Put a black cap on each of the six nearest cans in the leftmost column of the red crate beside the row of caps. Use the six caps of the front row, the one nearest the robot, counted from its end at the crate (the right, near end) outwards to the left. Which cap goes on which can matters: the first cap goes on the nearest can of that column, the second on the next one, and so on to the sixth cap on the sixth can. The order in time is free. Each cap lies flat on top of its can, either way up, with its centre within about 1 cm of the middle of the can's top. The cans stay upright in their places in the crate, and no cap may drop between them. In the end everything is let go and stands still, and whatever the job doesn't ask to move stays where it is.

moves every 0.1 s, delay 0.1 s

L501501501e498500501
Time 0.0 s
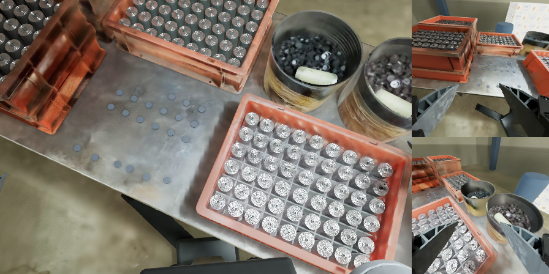C571 R600631298465557575590499543079e598603176 L401635281526560576595497469079e414591162

L505504504498503500500e494500504
L511510507497506501500e486500509
L516515511495509501500e480500514
L521519513494512501500e474500519
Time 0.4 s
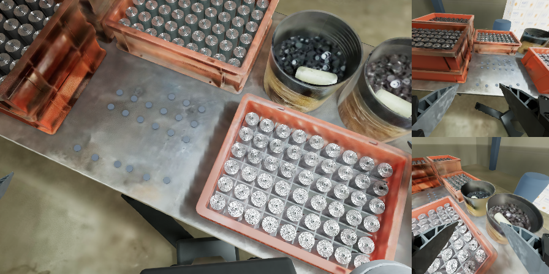C571 R600631298465557575590499543079e598603176 L405639283530563571593497463079e410591166

L526522515492514502500e469499525
L531526515491516503500e467499531
L535529516491519505500e465499537
L537531514490520506500e465500544
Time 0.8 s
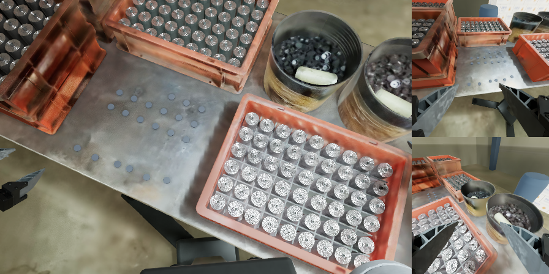C571 R600631298465557575590499543079e598603176 L416649289541573555583497444079e398591178

L540532512490522506500e466500550
L542533510490523507500e469500555
L543534507490524509500e473500561
L543533504491525510500e478500565
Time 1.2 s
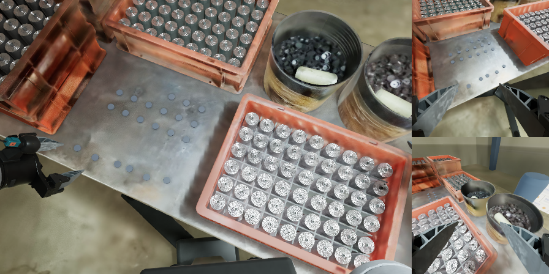C571 R600631298465557575590499543079e598603176 L432662293545584531562497421079e387591200

L542533501491525511500e484500568
L541532499492526512500e490501570
L540530498494526512500e497502570
L538528497496525512500e504501569
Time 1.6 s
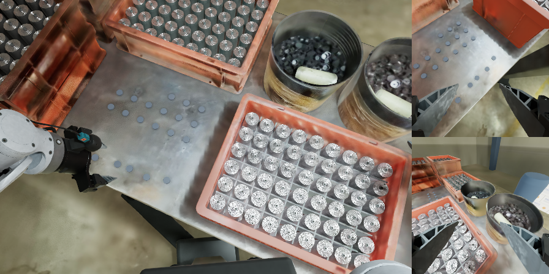C571 R600631298465557575590499543079e598603176 L448675292536593508531496405079e384591226

L534525497497525513500e510500567
L532523497498525513500e516501564
L530522496499524512500e520502559
L528520495500522510500e523502552
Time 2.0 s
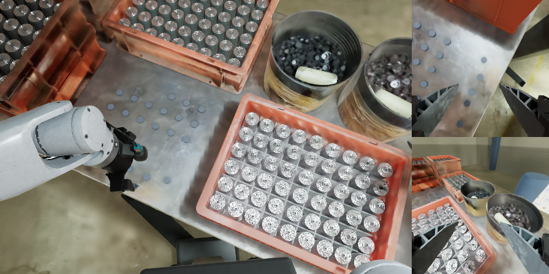C571 R600631298465557575590499543079e598603176 L460685291519598498498498400079e390591251

L526518494501520509500e525501546
L522515495502518509500e526501541
L519512497503517508500e525501535
L517510498502514507500e523501529
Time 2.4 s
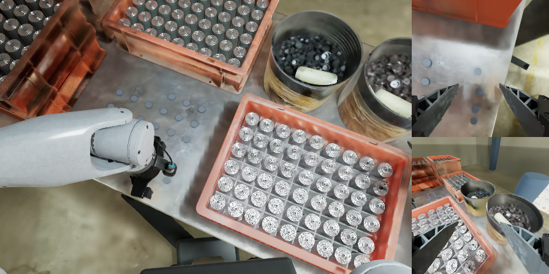C571 R600631298465557575590499543079e598603176 L469691289506600498472500404079e400592267

L514508498502511505500e520501522
L510506498501508503500e515501515
L505504498501505502500e509501509
L502502500e504501504
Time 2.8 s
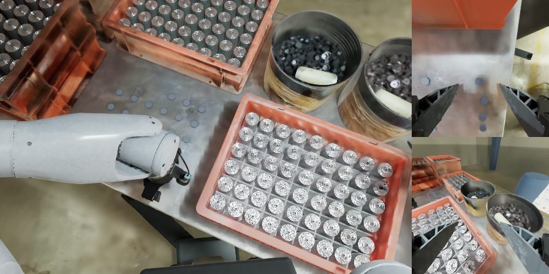C571 R600631298465557575590499543079e598603176 L473693288501600500461500408079e406592274

hold
hold
hold
hold
L500501500500500500460
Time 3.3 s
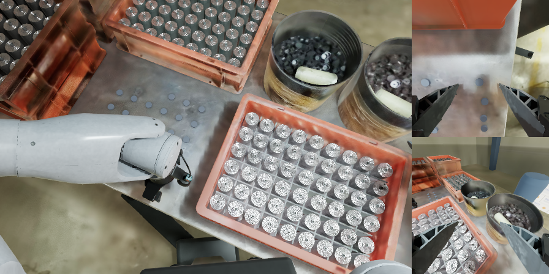C571 R600631298465557575590499543079e598603176 L474693288500600500460500408079e407592274

L500503500500500500460
L500504500500500500465
L500504500500500500485
L500504500500500500495
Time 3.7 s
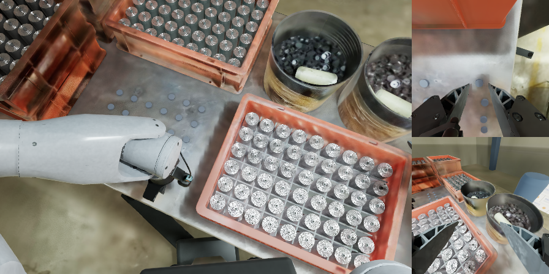C571 R600631298465557575590499543079e598603176 L474694288500600500460500408031e407593275

L500504500
L500504500e504497504
L500504500e504496504
L500503501
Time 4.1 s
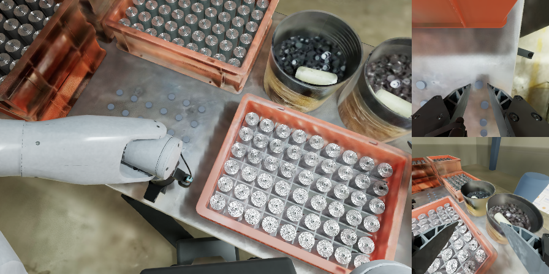C571 R600631298465557575590499543079e598603176 L474696288500600500460500408031e408593275

L500503500
L500504500
L500505499
L501505500
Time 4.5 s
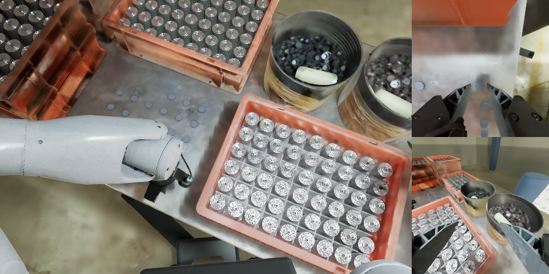C571 R600631298465557575590499543079e598603176 L474697288500600500461500408031e409593276

L501504500
L500504500
L500504500e504496504
L500503499e505495504
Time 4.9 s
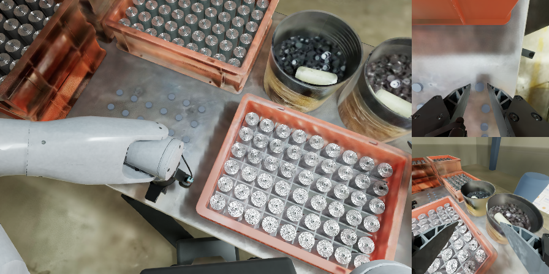C571 R600631298465557575590499543079e598603176 L474699288501600500461500408031e409593276

L499502501
L500500500
hold
L500499500
hold
L500500500500500500480
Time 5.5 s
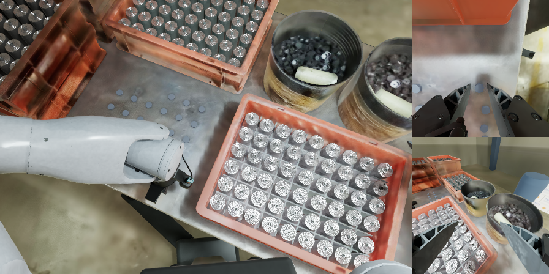C571 R600631298465557575590499543079e598603176 L474699288500600500460500408031e410592277

L500500499500500500480
L500493499500500500488
L499486500500500500494
L502470500500500500494
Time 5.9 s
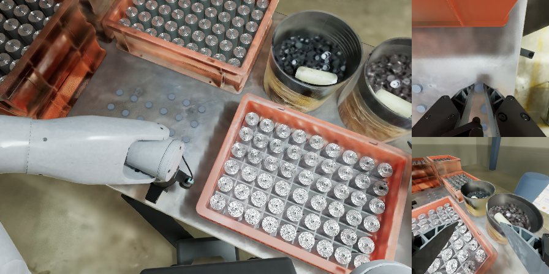C571 R600631298465557575590499543079e598603176 L474696287500600500460500408017e410589277

L506457500500499500494e499470497
L515450498501500500504e503467500
L519449496
L530455490
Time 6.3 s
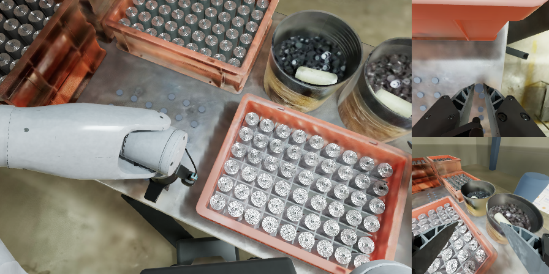C571 R600631298465557575590499543079e598603176 L478678285499600499461498408017e412580277

L535461488
L537469485
L536473488
L519484496
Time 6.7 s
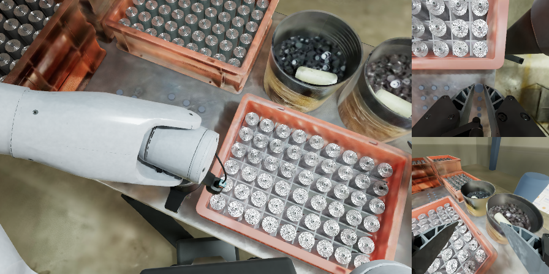C571 R600631298465557575590499543079e598603176 L492665278500600498462498408017e420571281

L505494501
hold
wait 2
L504499499e503498501
L513499496500501499500e514490503
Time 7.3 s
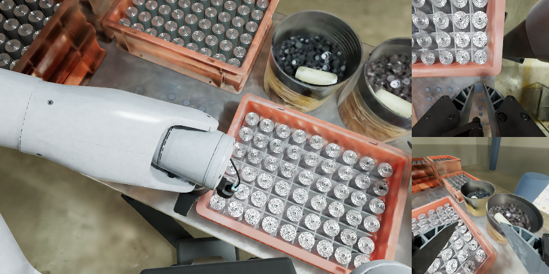C571 R600631298465557575590499543079e598603176 L494664278500600500461499408017e426565282

L522498493e528482505
L526499491e538476505
L525500491e542475502
L520502493501500501500e537479500
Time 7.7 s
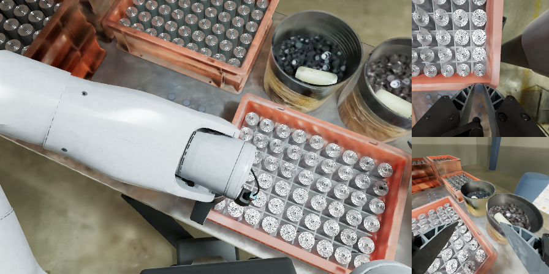C571 R600631298465557575590499543079e598603176 L504663273501600499460499408017e437558283

L512502497e525487499
L505501500e511494499
hold
hold
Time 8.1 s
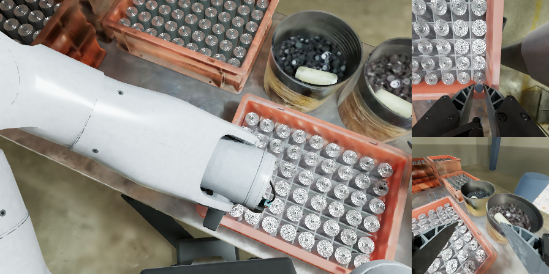C571 R600631298465557575590499543079e598603176 L506664272500600500460500408017e445554282

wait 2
L500506500
L500512500
L499515498e516494499
L499515498e520489497
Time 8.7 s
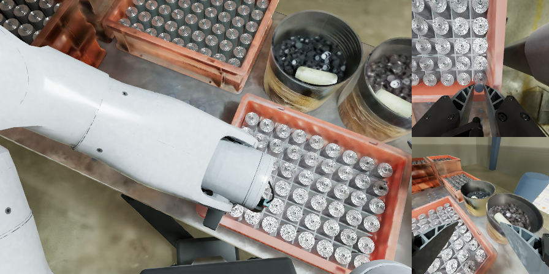C571 R600631298465557575590499543079e598603176 L507667271501600499461499408017e447555283

L497513502
L498513501
L500512499e516496499
L500511499e519493497
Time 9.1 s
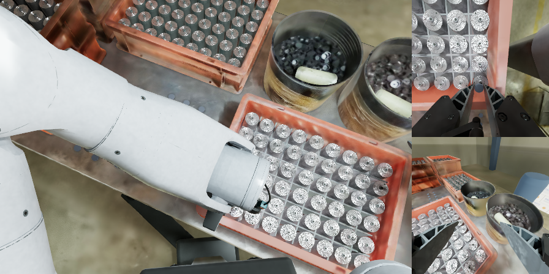C571 R600631298465557575590499543079e598603176 L507673271501600499461499408017e452553282

L498508502
L499506501
L500503499500499500514
L500501499500499500508e505497498
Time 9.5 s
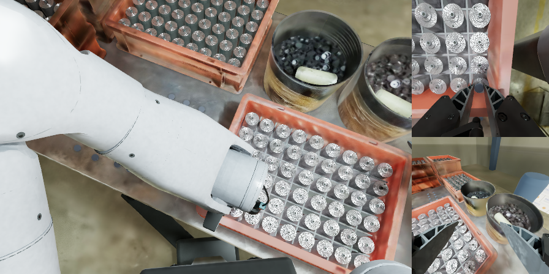C571 R600631298465557575590499543079e598603176 L507675272500600500461500408020e456552282

Le505496498
hold
hold
hold
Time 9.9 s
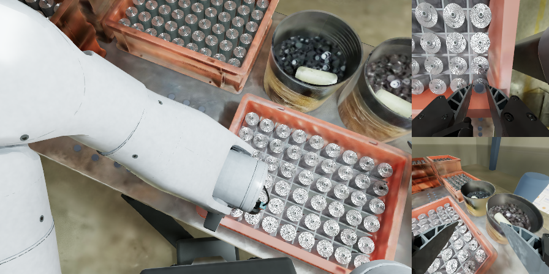C571 R600631298465557575590499543079e598603176 L507675272500600500461500408025e456550281

hold
L500494500
L500488500
L501475501
L501466501e493471478
L486461508501500499506e479465469
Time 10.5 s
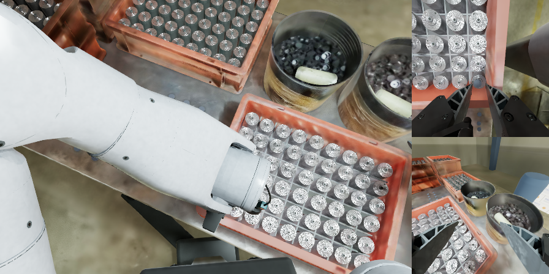C571 R600631298465557575590499543079e598603176 L506667271500600499462499408025e453545277

L469459514502501500506
L477475512
L494491506
hold
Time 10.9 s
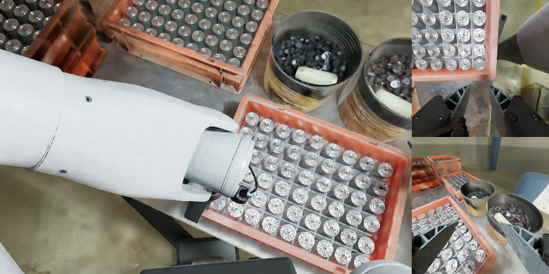C571 R600631298465557575590499543079e598603176 L499656275500600500461500408030e445537269

hold
L498503504500499499500e497502502
L491513516501498498500e492508507
L480527529502498497500e487517514
L467541535501497498500e483525519
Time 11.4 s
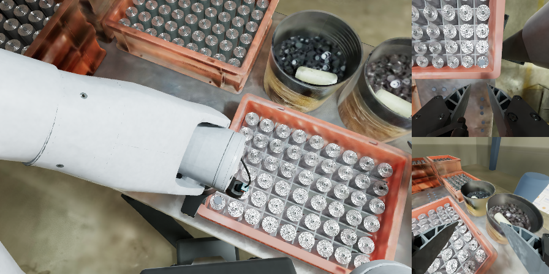C571 R600631298465557575590499543079e598603176 L495662282502600503461503408030e442541271

L454552531500496499500e480531521
L443559522e478534520
L436560508498499502500e478534516
L438555496497500503500e481532513
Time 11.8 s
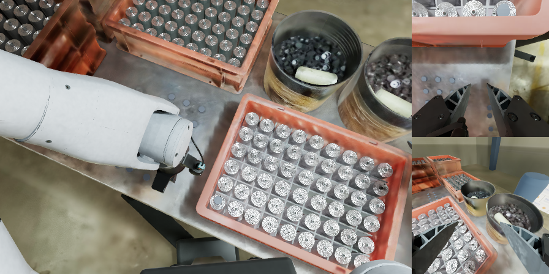C571 R600631298465557575590499543079e598603176 L475683293503600504462505408030e435551278

L449544489496500503500e485526509
L466527490497500502500e491517505
L486511495e496507502
L497503499
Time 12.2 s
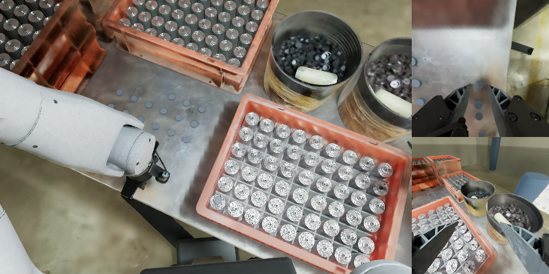C571 R600631298465557575590499543079e598603176 L460695290500600500461500408030e431559281

hold
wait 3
L501505501
L501510501
L501509500
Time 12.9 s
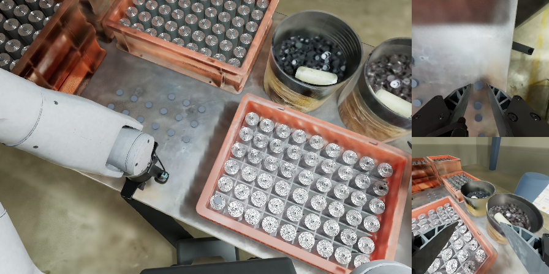C571 R600631298465557575590499543079e598603176 L461697290500600500462500408030e431560282

L500506500
L500502501500501500480
L500501501500500500480
L500500500500500500489
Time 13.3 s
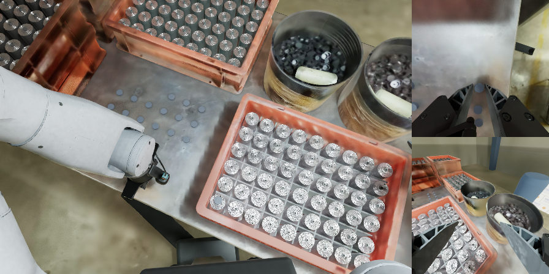C571 R600631298465557575590499543079e598603176 L461699290501600500461501408016e431562283

L500500499500500501495
L500500499500500501495
L500500499499500500495
L500493500499500500505
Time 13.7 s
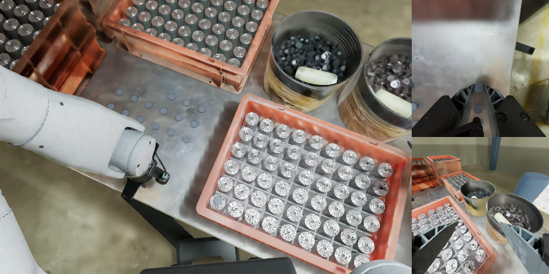C571 R600631298465557575590499543079e598603176 L460699290500600500461500408016e431561282

L501486500
L504470501
L507457500
L515450502
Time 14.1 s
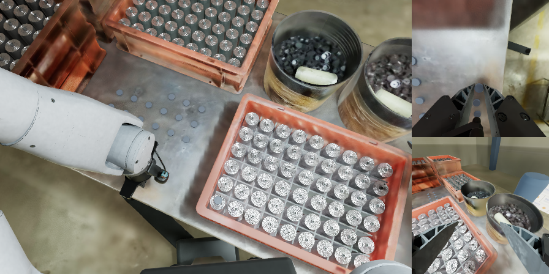C571 R600631298465557575590499543079e598603176 L461688289500600499461498408016e431554278

L522449501
L532455500
L538461499
L539468497
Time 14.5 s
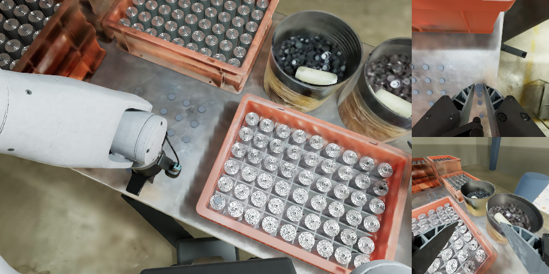C571 R600631298465557575590499543079e598603176 L473671288500600499462499407016e433543271

L538472497
L523484499
L508494502
hold
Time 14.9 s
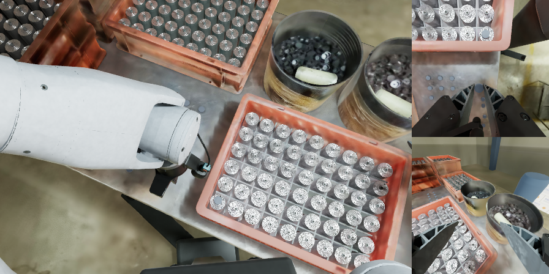C571 R600631298465557575590499543079e598603176 L482664286500600499461500408016e437539269

hold
L516499504502500501500e512502506
L554499504e538508519
L589501491e559516527
L581501481499503499500e552516521
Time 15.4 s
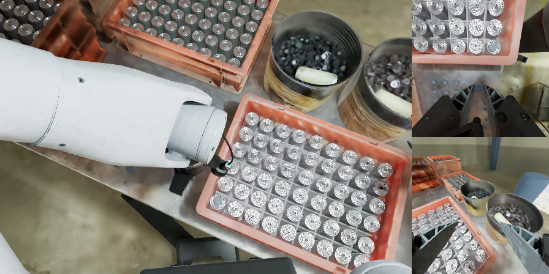C571 R600631298465557575590499543079e598603176 L500663286499600502464501407016e446541273

L541501484498503499500e526509509
L511501496
hold
hold
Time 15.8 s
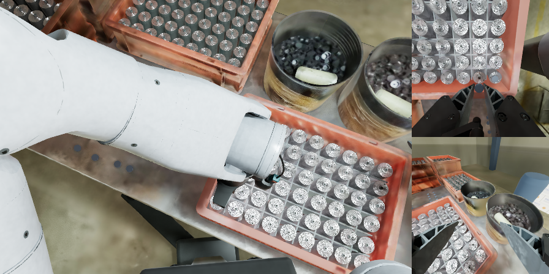C571 R600631298465557575590499543079e598603176 L511664282500600500461500408016e457545277

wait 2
L500506500
L500511500
L500514499
L500515499
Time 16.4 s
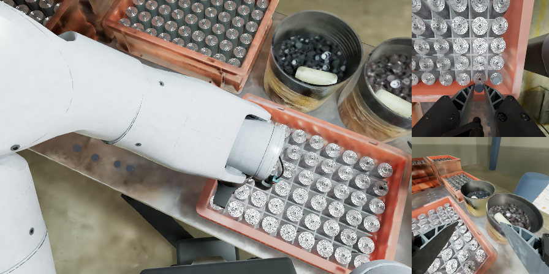C571 R600631298465557575590499543079e598603176 L511666282500600500461500408016e457546278

L500514499
L500514499
L500513499
L499512499
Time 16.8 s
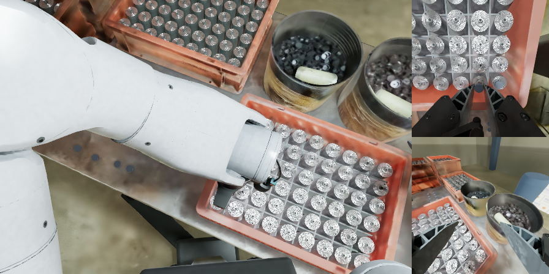C571 R600631298465557575590499543079e598603176 L511672282500600500461500408016e460550280

L499508499e505502501
L500506500e504501500
L500503501500500500514
L500501501500500499508
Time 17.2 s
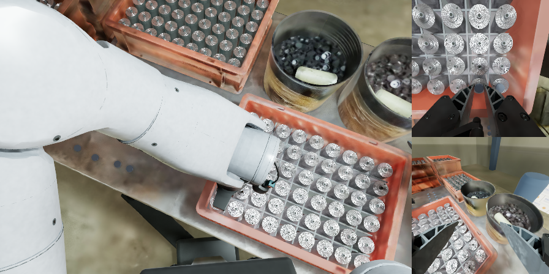C571 R600631298465557575590499543079e598603176 L511675282500600500461500408020e461551281

hold
hold
hold
hold
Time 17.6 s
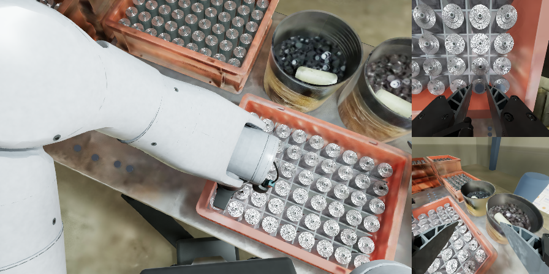C571 R600631298465557575590499543079e598603176 L511675282500600500461500408025e460550280

hold
L499494500
L500488500
L501475500
L501466500
L486464504501500500506
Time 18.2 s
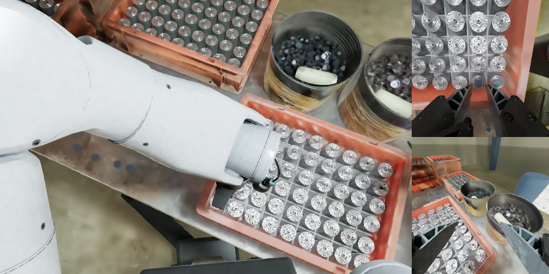C571 R600631298465557575590499543079e598603176 L511669281500600499461499408025e458547278

L471467507501500500506
L479481506
L493493503
hold
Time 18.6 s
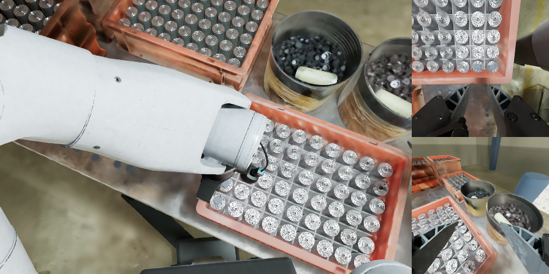C571 R600631298465557575590499543079e598603176 L504659283500600500461500408030e450540272

hold
hold
L496503506e498502501
L484512520502499499500e490507505
L466525535504497498500e478514509
